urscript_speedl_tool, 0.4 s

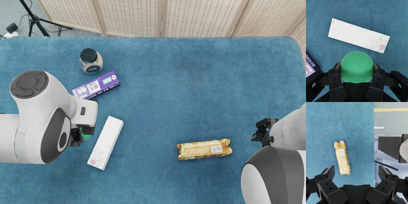R 254 548 81, 2 100 -3, -6 -3 -100, 85. L -228 696 190, 1 100 0, -5 0 -100, 50. Camera 851, 0 92 38, 100 0 0

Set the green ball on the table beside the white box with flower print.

speedl(in_tool([0.000, 0.000, 0.000, 0.00, 0.00, 0.00]), a=5) # right
rq_move(0) # right
speedl(in_tool([-0.185, -0.125, 0.103, 0.00, 0.00, 0.00]), a=5) # left
rq_move(223) # left
